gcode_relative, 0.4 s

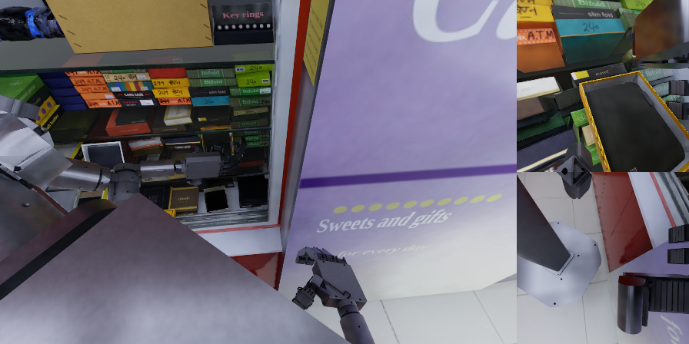R 287 46 167, -38 34 -86, -92 -8 38, 122, tips -60 -29 152, -102 -168 146, -76 -187 143, -6 -90 63. L 482 519 293, 70 70 -9, 70 -67 24, 119, tips -60 52 145, -90 185 128, -69 211 123, -11 105 33. Base. Head 34 49. Camera 49 36 879, 54 37 -75, 57 -82 0

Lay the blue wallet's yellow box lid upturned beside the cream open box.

T1 G91 G1 X0.0 Y0.0 Z0.0 A0.0 B0.0 C0.0 S124.0
T2 G91 G1 X-1.0 Y-2.2 Z2.1 A0.1 B-0.3 C-0.2 S124.0
T2 M100 (thumb) -0.1 -0.9 0.3
T2 M100 (index) -0.9 1.4 -0.4
T2 M100 (middle) -0.8 1.3 -0.6
